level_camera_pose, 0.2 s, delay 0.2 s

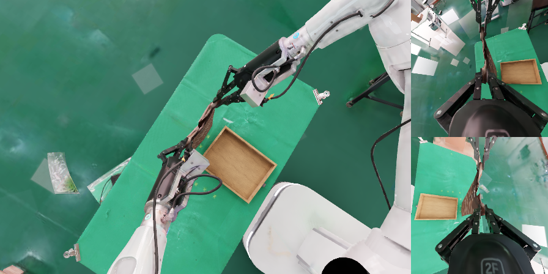R 39 765 183, -65 69 -32, -72 -42 55, 12. L -50 767 63, 19 72 67, 74 35 -57, 12. Camera 1244, 0 99 11, 100 0 0
R510691296435569468428458555012 L487692266519572567574535443012

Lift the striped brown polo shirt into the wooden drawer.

R512692294437571467427462556000 L490693264521573565575530442000
